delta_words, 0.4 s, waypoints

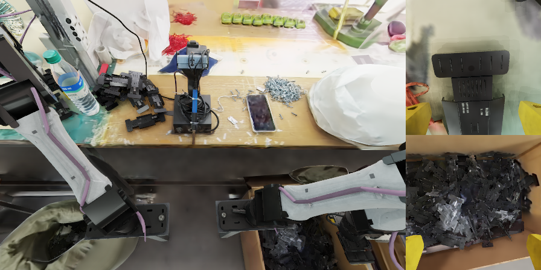R 469 667 33, 36 91 -19, 0 -20 -98, 90. L -488 512 435, 0 100 4, 77 -2 63, 74. Camera 1272, 3 85 52, 100 -3 0

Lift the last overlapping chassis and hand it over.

R left 38 up 111 away 62 tipaway 7 ccw 10 tipleft 9 open 1 L right 3 down 7 near 4 tipnear 1 ccw 1 close 1
